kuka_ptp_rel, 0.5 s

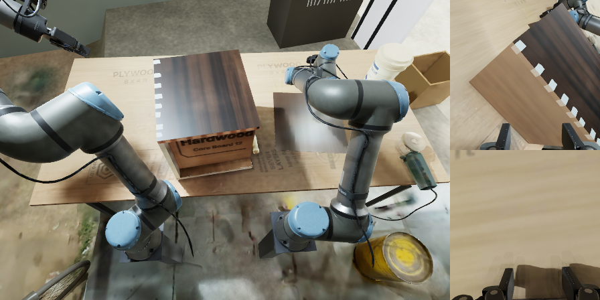R joints -97 -132 -82 -42 91 -1, 748 -523 18, 25 -3 -97, -11 -99 0, 49. L joints -48 -109 -47 -148 58 87, 521 405 481, 1 -73 -68, -57 -57 59, 53. Camera -162 -15 1014, 48 -3 -88, -6 -100 0

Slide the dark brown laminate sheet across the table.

R: PTP_REL {A1 0.01, A2 -0.34, A3 -0.06, A4 0.39, A5 0.00, A6 0.01}
R: GRIP(49.4)
